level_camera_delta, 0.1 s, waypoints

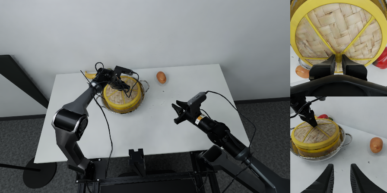R 134 657 325, -57 39 72, 79 3 61, 20. L -152 768 495, 12 94 32, -94 0 35, 13. Camera 914, -1 87 49, 100 2 0

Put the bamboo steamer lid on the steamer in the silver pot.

R500499500499500500501 L500504500499499500487
